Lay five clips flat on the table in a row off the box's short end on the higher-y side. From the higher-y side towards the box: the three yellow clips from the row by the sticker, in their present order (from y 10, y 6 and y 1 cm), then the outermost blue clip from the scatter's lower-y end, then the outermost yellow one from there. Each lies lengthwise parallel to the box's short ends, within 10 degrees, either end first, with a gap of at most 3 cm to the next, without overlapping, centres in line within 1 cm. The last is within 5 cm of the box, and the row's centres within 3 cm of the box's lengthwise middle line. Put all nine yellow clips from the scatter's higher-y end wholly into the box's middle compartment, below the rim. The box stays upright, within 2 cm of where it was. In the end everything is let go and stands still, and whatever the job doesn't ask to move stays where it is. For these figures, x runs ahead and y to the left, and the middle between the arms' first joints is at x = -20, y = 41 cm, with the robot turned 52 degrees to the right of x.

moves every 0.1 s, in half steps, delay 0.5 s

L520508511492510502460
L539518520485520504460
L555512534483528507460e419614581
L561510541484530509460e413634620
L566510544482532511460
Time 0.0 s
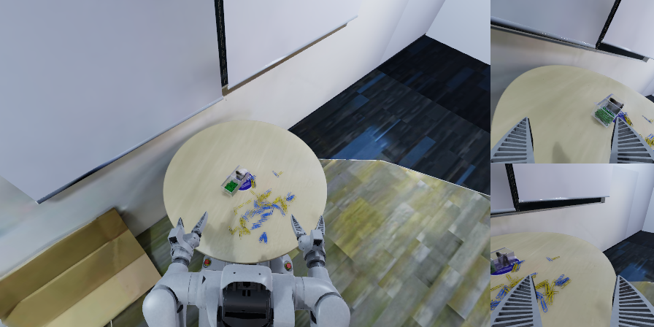C556 R572791374504534594600501496119e544752211 L447796376506539592594466508119e452753215

L564508544482532511473
L561504547485532513489
L558522544476534519500e273494712
L563530545469540523500e254452755
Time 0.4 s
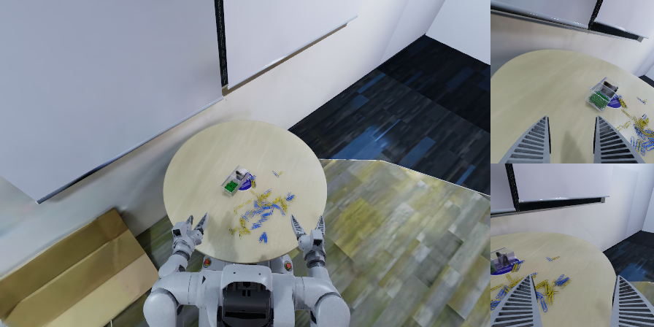C556 R572791374504534594600501496119e544752211 L456802379519552583596471497043e442768227

L564536548465546531500e224376794
L554544551461546538500e235312827
L531560551457542546500e286270837
L477562544464524543500e352286754
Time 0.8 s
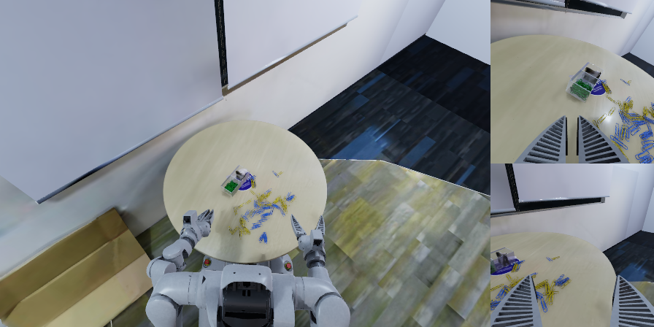C556 R572791374504534594600501496119e544752211 L468803385530558576595472484015e424781252

L448558560470516548500e420304724
L469540573478516541500e483342702
L484502569493510525500e502394632
L508490573497514519500e525414626
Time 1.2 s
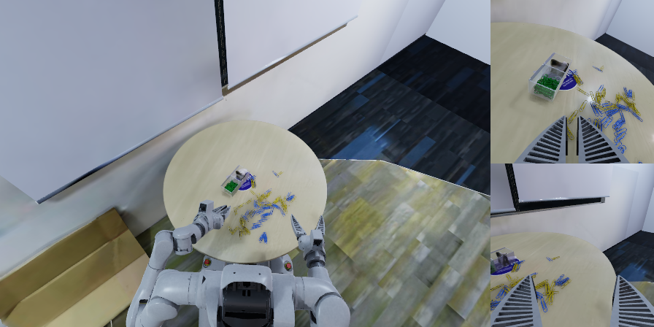C556 R572791374504534594600501496119e544752211 L491805388547566559588473460015e399771284

L536496567493520519500
L533480557499514511500
L540482553501516510500
L551514533490522517500e580456600
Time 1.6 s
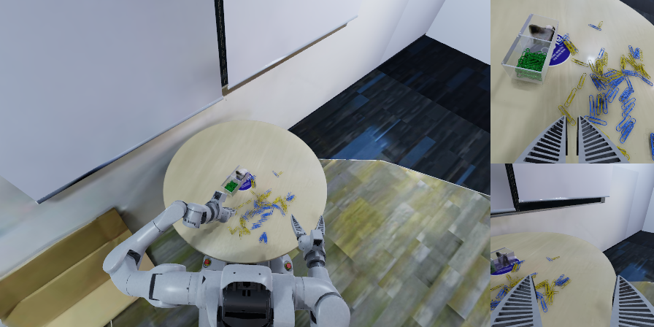C556 R572791374504534594600501496119e544752211 L490817393536585539587485453015e389748320

L545500535495516512500e566454579
L543488542498514509500
L538506531495516512500
L541508526495516512500
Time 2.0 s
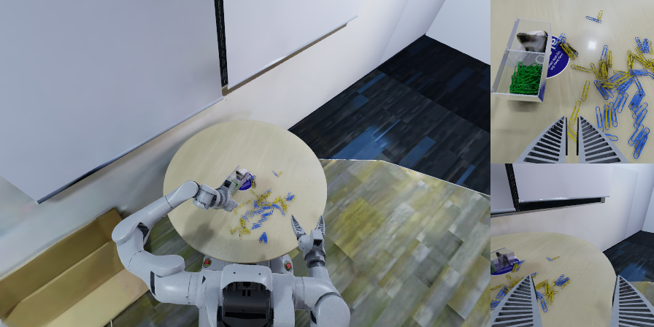C556 R572791374504534594600501496119e544752211 L495820400530591530582491443015e398737341

L535506521496512509500e562454543
L528506517498510509500e551450533
L520492528502506506500
L518496520501506504500
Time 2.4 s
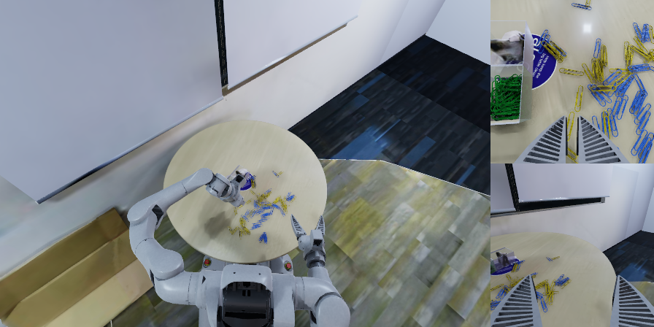C556 R572791374504534594600501496119e544752211 L503823406524595521575495435015e411730354

L513504511499506504500
L510506506499504504500e529460515
L510504506499504504500e527452513
L513488523
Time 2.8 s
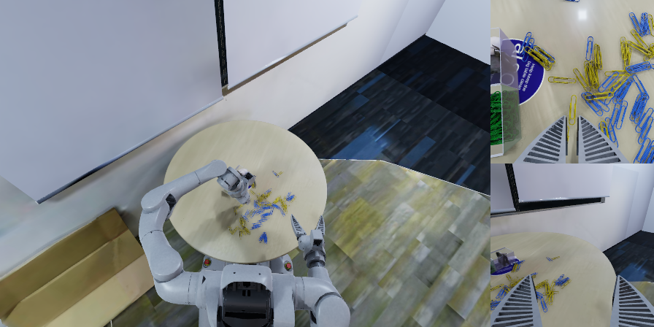C556 R572791374504534594600501496119e544752211 L508825408520597517571497430015e422724361

L511494518503502503500
L508502508e525468507
L505500505e516470506
L506486515
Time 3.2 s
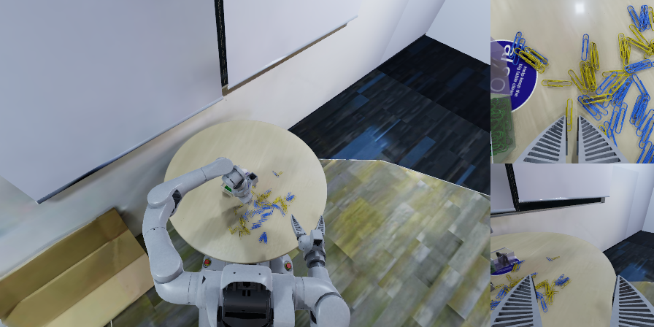C556 R572791374504534594600501496119e544752211 L510827408517597514569498427015e428720364

L505494505
L504498501
hold
hold
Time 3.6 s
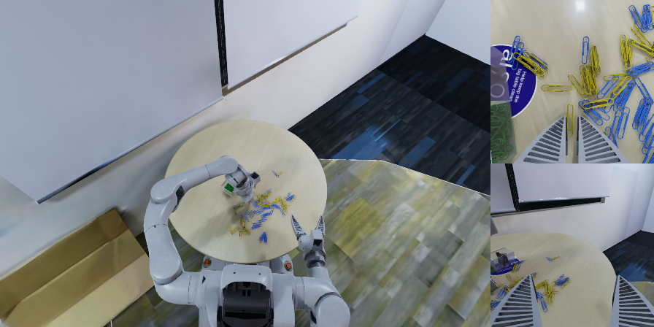C556 R572791374504534594600501496119e544752211 L511828410516598514568500427015e432716365

hold
hold
hold
hold
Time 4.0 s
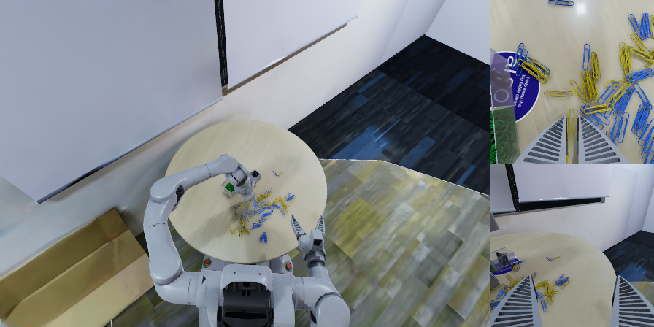C556 R572791374504534594600501496119e544752211 L511827410516598515568500427015e432714365

L501504502500502500500
L499508502
L496510499
L495510497e509480502
L496510499e509474504
L502496508
L502498506
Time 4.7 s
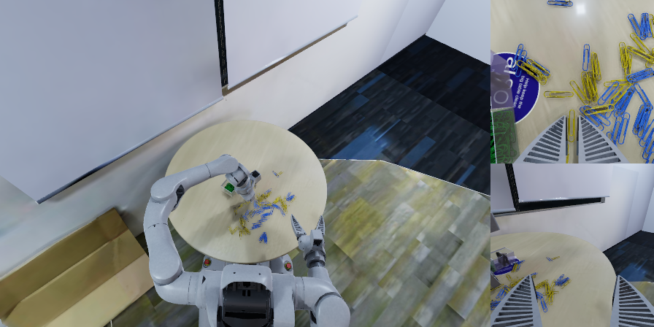C556 R572791374504534594600501496119e544752211 L512827411516597515567500426015e432714365

L500502500
hold
L498504501e509482502
Le511478501
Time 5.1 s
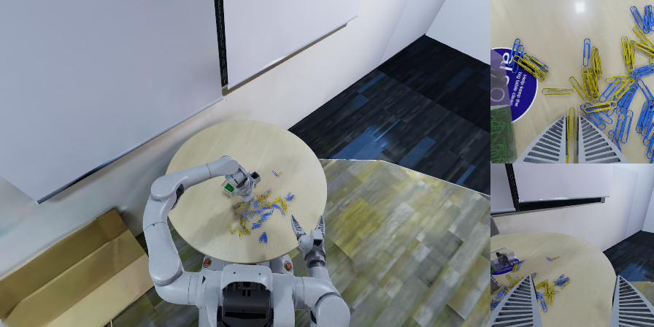C556 R572791374504534594600501496119e544752211 L511829411516598515567500426015e433712366

L500500500
L500500500
L495506495
L495504497
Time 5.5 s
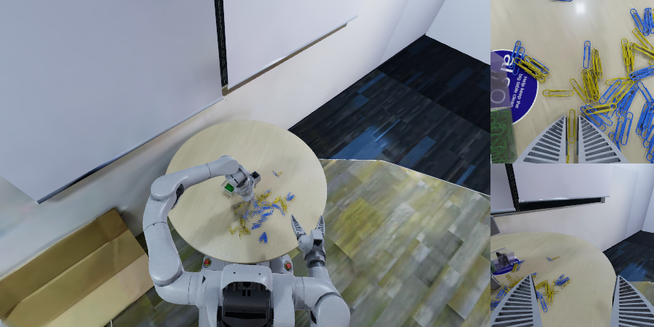C556 R572791374504534594600501496119e544752211 L511829411516597516567501426015e433711366

hold
hold
hold
L496502499
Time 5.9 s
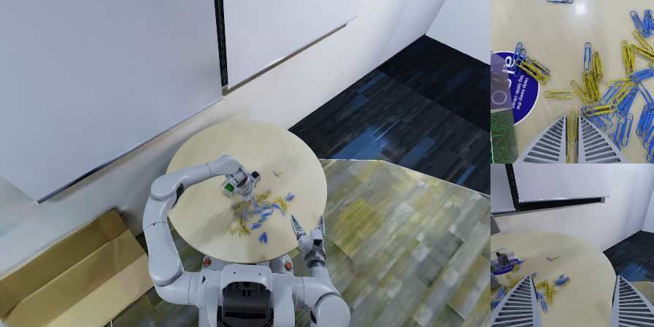C556 R572791374504534594600501496119e544752211 L511829411516598515567500426014e433711366

hold
L499502498e509484502
Le511480501
L501500502
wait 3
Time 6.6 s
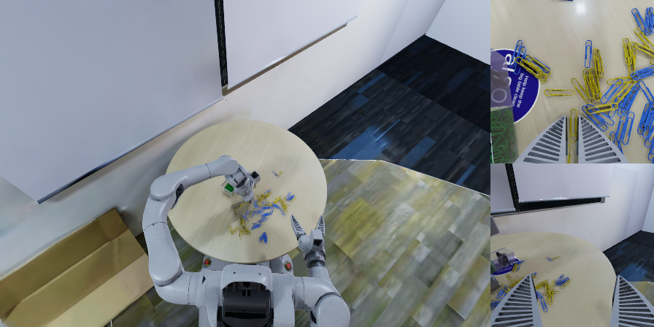C556 R572791374504534594600501496119e544752211 L511830411516598515567500426014e433711366

hold
hold
hold
hold
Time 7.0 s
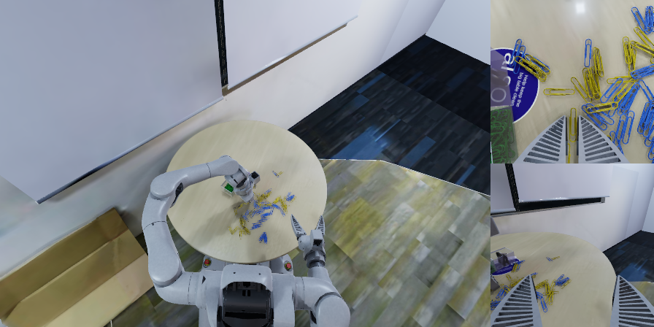C556 R572791374504534594600501496119e544752211 L511830411516598515567500426015e434708366

L500504500
Le511488501
Le511488501
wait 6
L500504500
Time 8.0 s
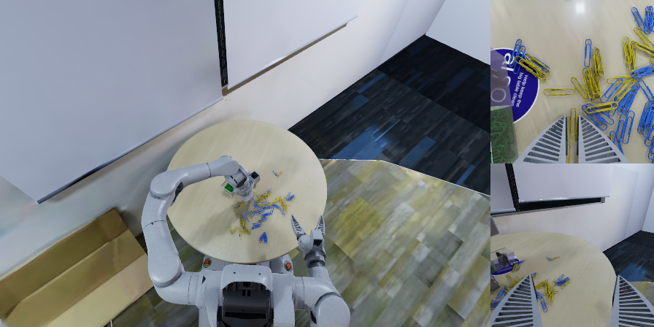C556 R572791374504534594600501496119e544752211 L511830411516598515567500426015e434707366

L500504500e511492501
L501504502e511492501
hold
L500504500
L500500500
L500500500
L500490500
L500490500
L501494498
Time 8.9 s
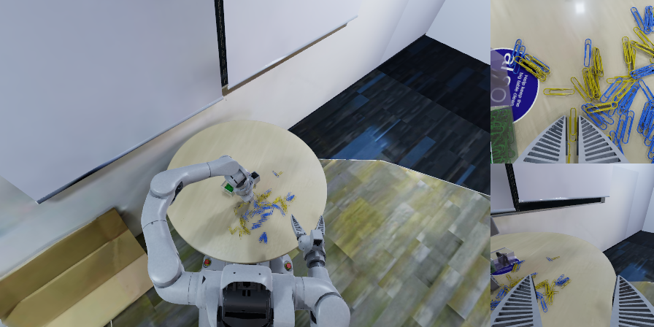C556 R572791374504534594600501496119e544752211 L510830411516598515567500426015e435706366

hold
hold
hold
hold
hold
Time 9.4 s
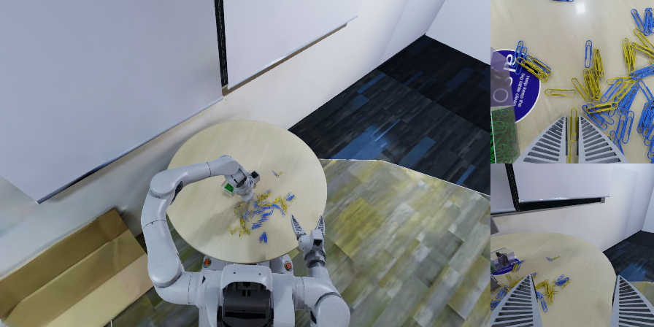C556 R572791374504534594600501496119e544752211 L510829411516598515567501426015e435705366

hold
L502502501
L505502503
L504504501
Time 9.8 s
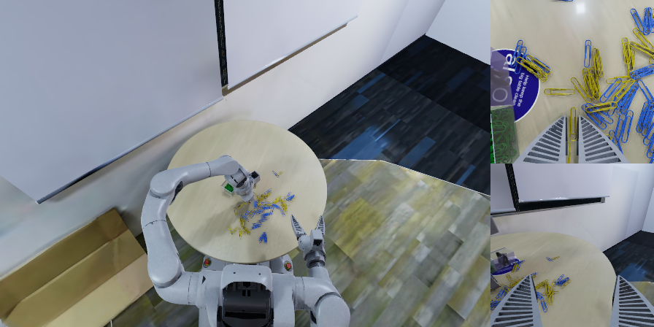C556 R572791374504534594600501496119e544752211 L510829411516598515567500426015e435705366

L502506499
L502506499
L501504502
L501504504
L501504504e509492502
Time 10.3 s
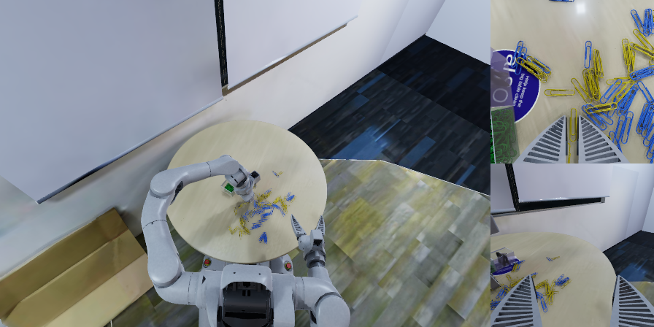C556 R572791374504534594600501496119e544752211 L511829411516598515567500426015e435705366

L501504502e509490502
L502500506
hold
hold
hold
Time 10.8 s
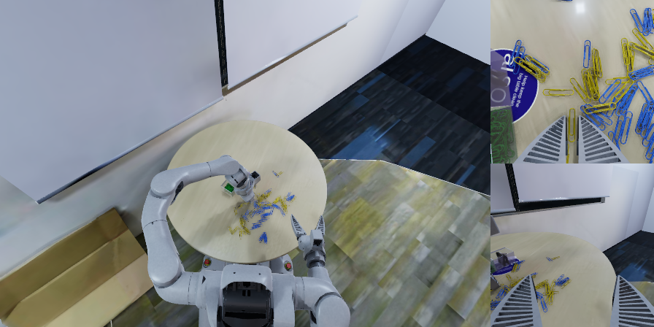C556 R572791374504534594600501496119e544752211 L511830410516598514567500426015e435705366

hold
hold
L498502501500502500492
L500502500500502500492
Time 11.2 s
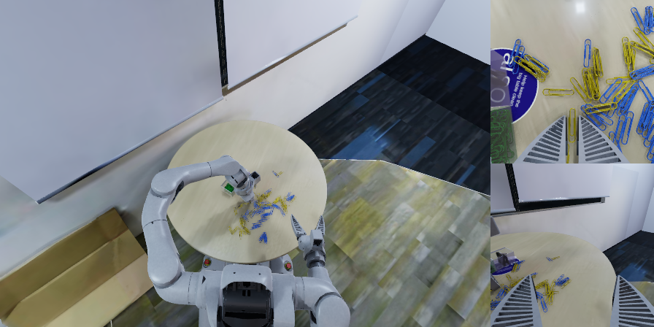C556 R572791374504534594600501496119e544752211 L511830411516598515567500426015e436704366

hold
hold
L498498499
L498496499
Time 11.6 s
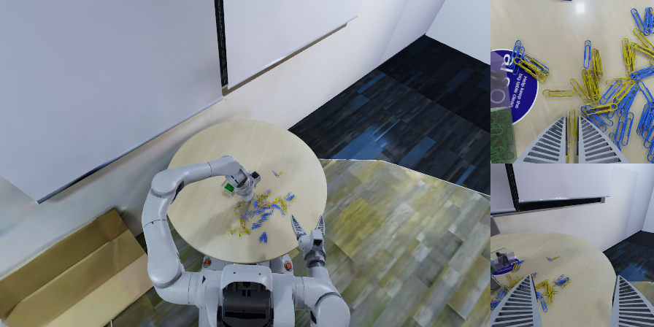C556 R572791374504534594600501496119e544752211 L511830411517597515567500426009e436704366

L499488498
L499482498
L481470499
L463460500
L473472499
L491488498
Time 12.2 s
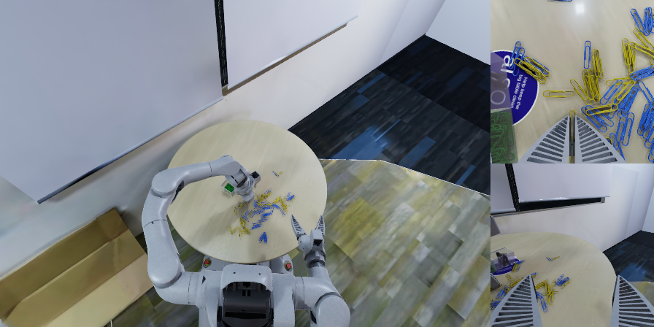C556 R572791374504534594600501496119e544752211 L511829411516598515567500426004e435703366

L501496496
L503498495
L503498495
L503498495
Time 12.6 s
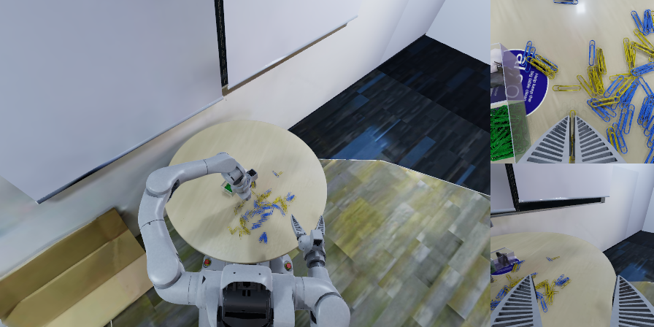C556 R572791374504534594600501496119e544752211 L506824412516598515567501426004e433701365

L503498497
hold
hold
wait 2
L486498487500508500500
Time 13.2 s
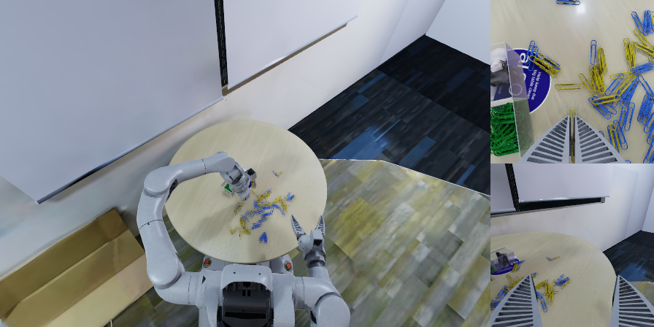C556 R572791374504534594600501496119e544752211 L506823411516598515567500426004e431700364

L470496475500518500500
L460498476501528502500
L459498478500534500500
L460498478500536500500
L461500480500536500500e470474483
L462500484500536500500e479468483
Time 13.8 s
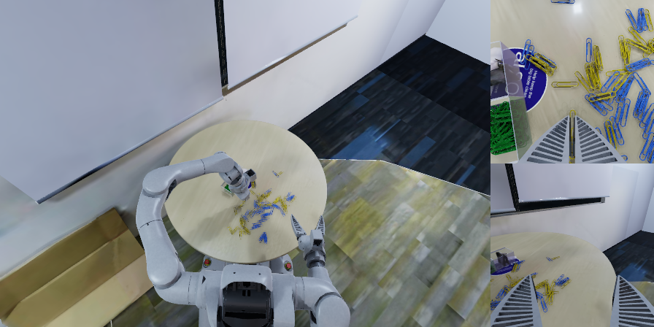C556 R572791374504534594600501496119e544752211 L504823408518598513562500421004e428700363

L470488496502536499500
L470492496502536499500
L472496496502538499500
L470496498501538498500
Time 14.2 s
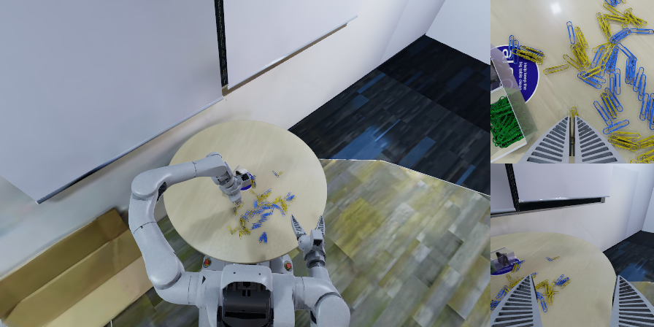C556 R572791374504534594600501496119e544752211 L496824403520598507540499408004e421698360

L471494500501536498500
L470496502501536498500
L470498504501538498500
L467500509504538499500
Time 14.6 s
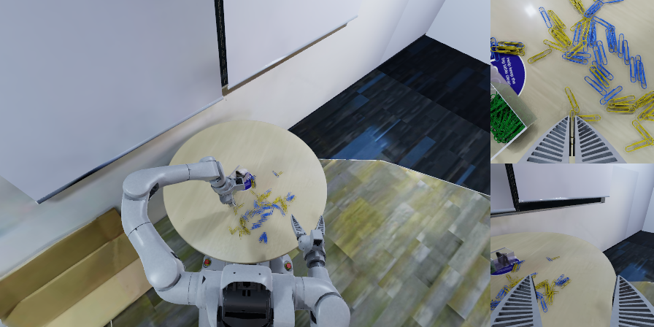C556 R572791374504534594600501496119e544752211 L489823401521598502514499401004e417693358

L467500509502538499500e483510492
L465502508502538499500e484516494
L459508503499536498500
L461510501499534498500
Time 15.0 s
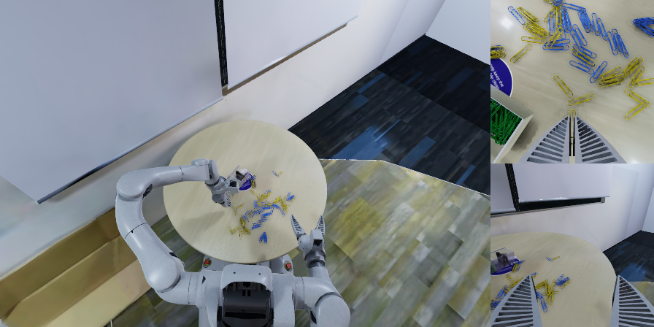C556 R572791374504534594600501496119e544752211 L482823400522598496487499401004e414691356

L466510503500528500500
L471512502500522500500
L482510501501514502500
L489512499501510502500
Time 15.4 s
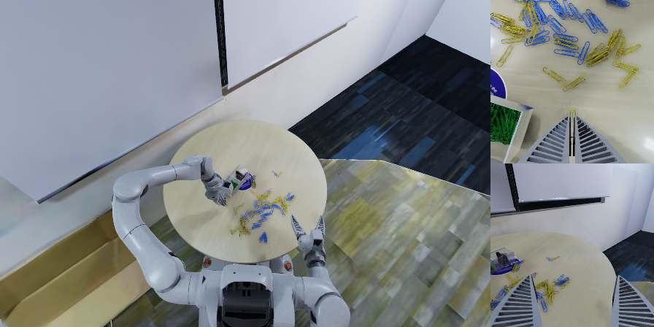C556 R572791374504534594600501496119e544752211 L475823401520598491461500408004e412692355

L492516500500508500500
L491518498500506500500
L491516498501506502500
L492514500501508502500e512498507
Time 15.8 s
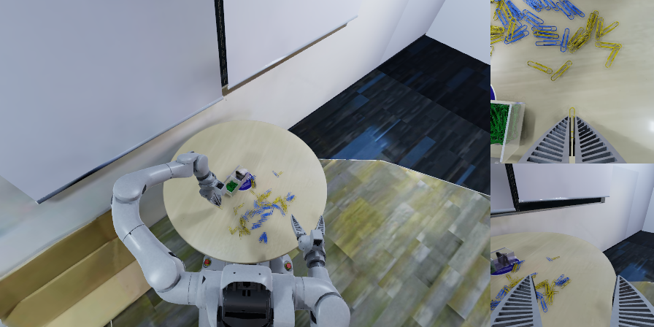C556 R572791374504534594600501496119e544752211 L470825402519597488448500415004e412694355

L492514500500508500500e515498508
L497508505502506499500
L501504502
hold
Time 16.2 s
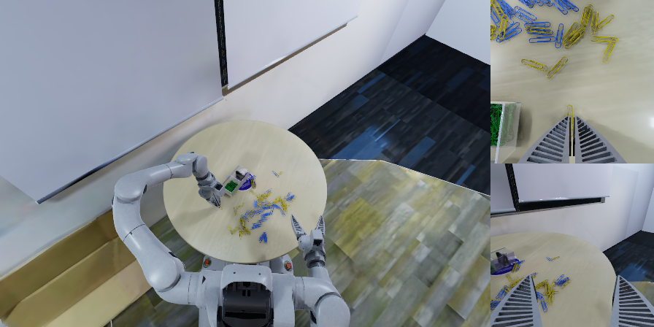C556 R572791374504534594600501496119e544752211 L469827402519597487444500417004e413695356

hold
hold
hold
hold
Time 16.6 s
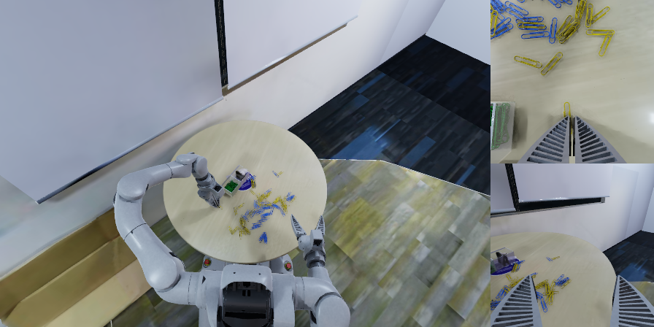C556 R572791374504534594600501496119e544752211 L468829402518598487442500419004e414695357

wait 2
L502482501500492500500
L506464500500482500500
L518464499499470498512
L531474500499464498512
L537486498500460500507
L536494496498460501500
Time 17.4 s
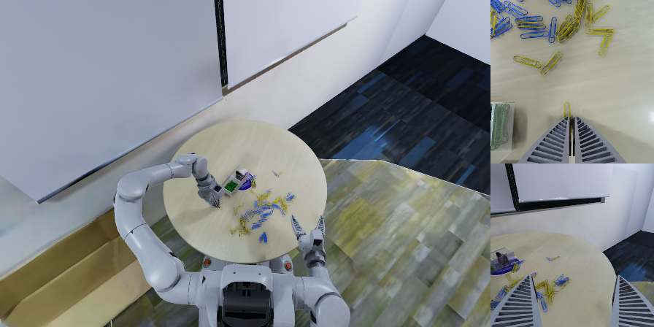C556 R572791374504534594600501496119e544752211 L468828402518598488442500418004e413694356

L534498495498462501500
L532500495499462502500
L531502491499462502500
L530502489498462501500e499516504
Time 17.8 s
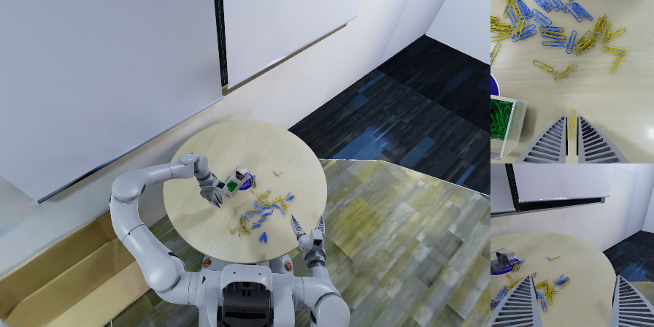C556 R572791374504534594600501496119e544752211 L474823402521597492463501407015e412691354

L530504489498462501500e497522505
L525508487496462501500
L525508487496462501500
L528508488496462501500
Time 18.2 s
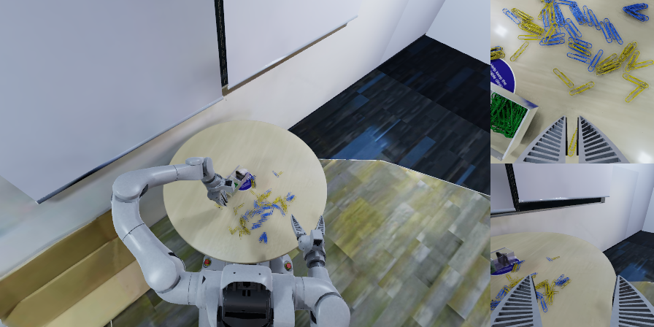C556 R572791374504534594600501496119e544752211 L481822402522598498490501401015e413690355

L528510488497462503500
L527512492497462503500
L526514497497466503500
L523514502496472501500
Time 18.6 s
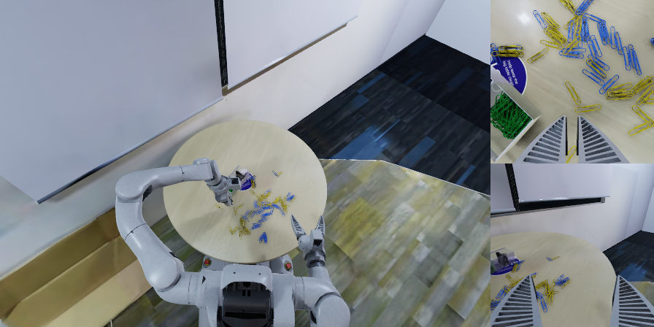C556 R572791374504534594600501496119e544752211 L489821402523597505517501401015e414694356

L522512504498476501500e530494512
L516512504500484500500e525488507
L514504513502490499500
L510506506499492498500
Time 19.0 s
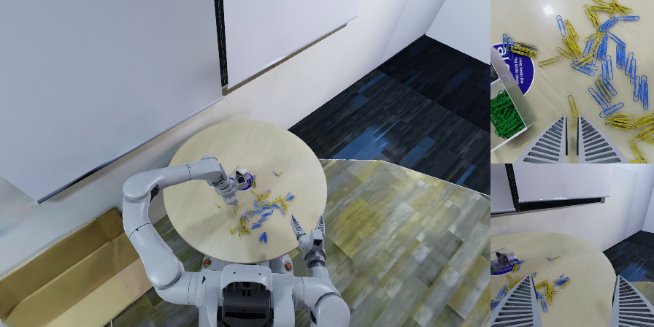C556 R572791374504534594600501496119e544752211 L495822402520597510543501410015e418698359

L506510500498494499500
L506512498498494501500
L506512498498494501500
L506512498498494499500
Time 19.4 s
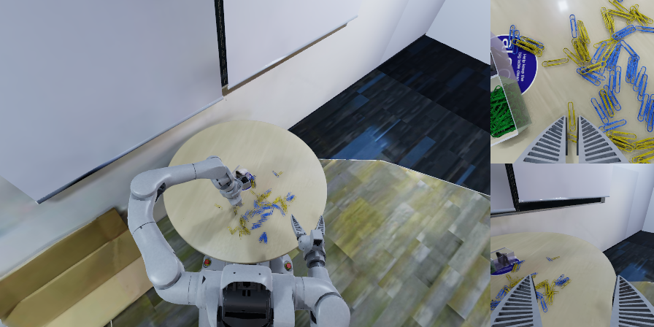C556 R572791374504534594600501496119e544752211 L498824403518598512553501415015e422699361

L503508497e509492502
L503504495e506490500
L506494500
L506496498
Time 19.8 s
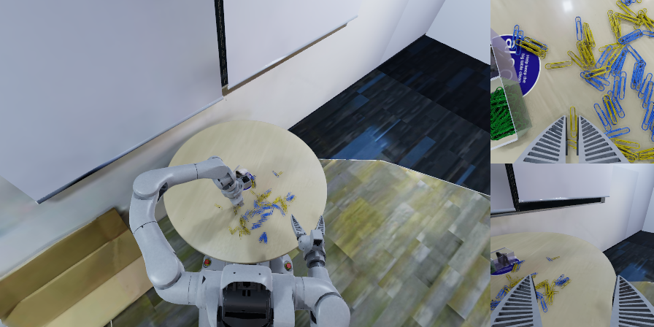C556 R572791374504534594600501496119e544752211 L499826404517598513556501417015e424699362

L505498496
L503498497
hold
hold
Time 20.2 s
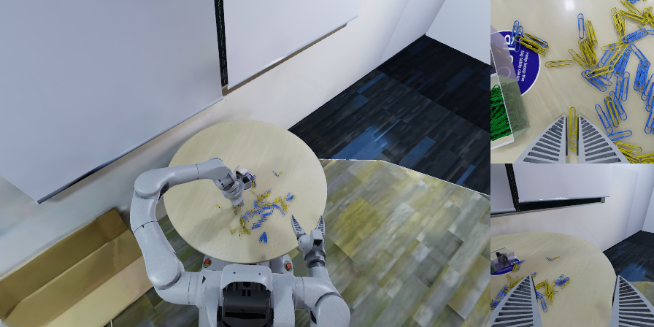C556 R572791374504534594600501496119e544752211 L499827404517598513558500418015e425699362

hold
hold
L500504500
L501508502
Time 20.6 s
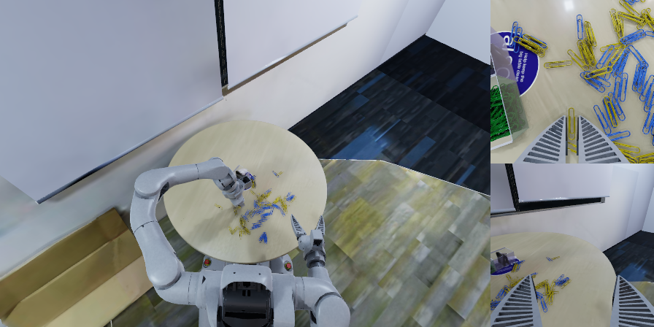C556 R572791374504534594600501496119e544752211 L500827404518598512558500418015e425699362

L501510502
L499510502
L499510502
L499508502
L498508501
L496508501
L497506503
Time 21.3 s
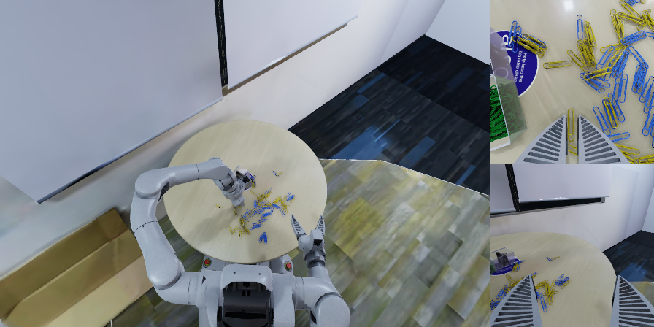C556 R572791374504534594600501496119e544752211 L500828404518598512558499419015e425700362

L497506503
L497506503
L498506501
L498504501
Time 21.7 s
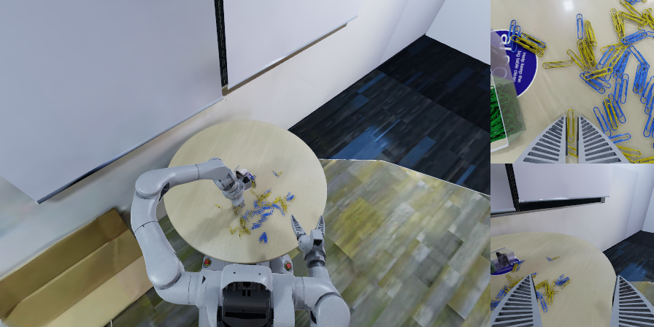C556 R572791374504534594600501496119e544752211 L500829404518598512558499419015e425700362

L498504501
L496504501
L498504501
hold
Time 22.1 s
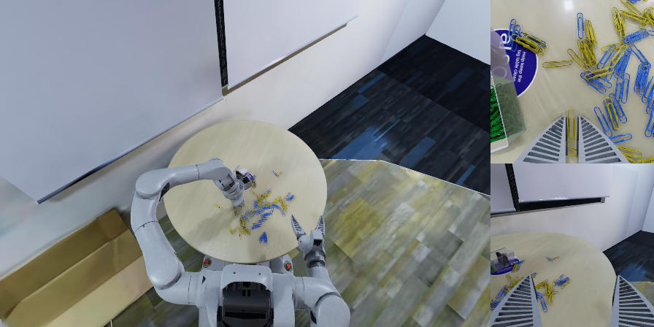C556 R572791374504534594600501496119e544752211 L500829404518598512558499419015e425700362

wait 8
L500502500500500500492
L500502500500500500492
hold
hold
L500498500
L500496500
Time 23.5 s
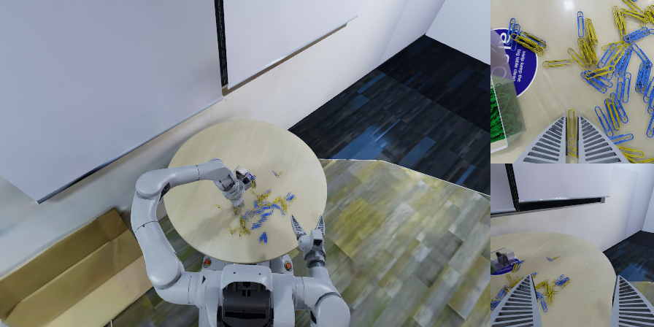C556 R572791374504534594600501496119e544752211 L500830404518598512558500418010e425701363

L500488500
L500480500
L480468502
L458460506
L469472507
L487488506
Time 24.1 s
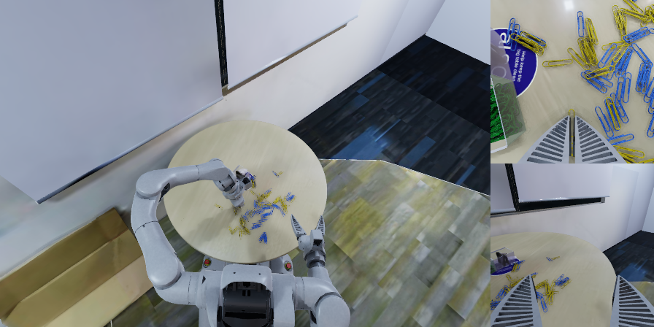C556 R572791374504534594600501496119e544752211 L500829404518598512558500418004e424700362

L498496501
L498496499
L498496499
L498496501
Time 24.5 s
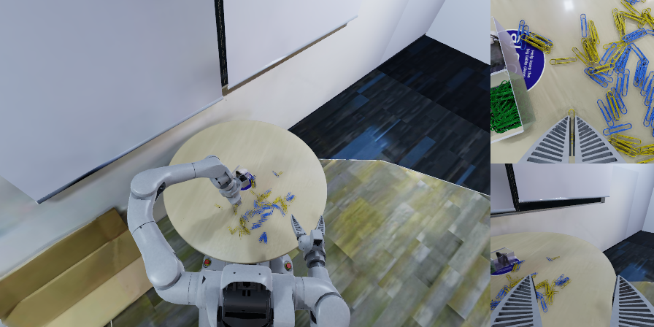C556 R572791374504534594600501496119e544752211 L495824405518598512558499418004e422697361

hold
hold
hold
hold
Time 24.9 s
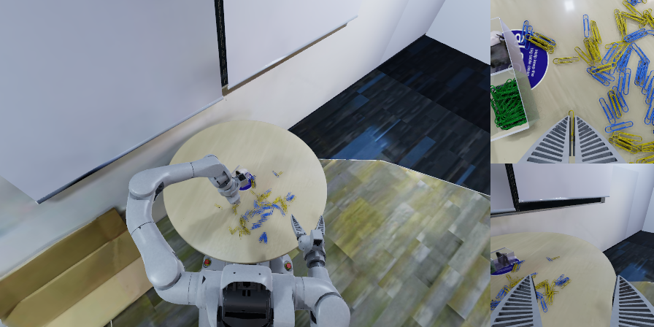C556 R572791374504534594600501496119e544752211 L495824405518598512558499418004e421697360

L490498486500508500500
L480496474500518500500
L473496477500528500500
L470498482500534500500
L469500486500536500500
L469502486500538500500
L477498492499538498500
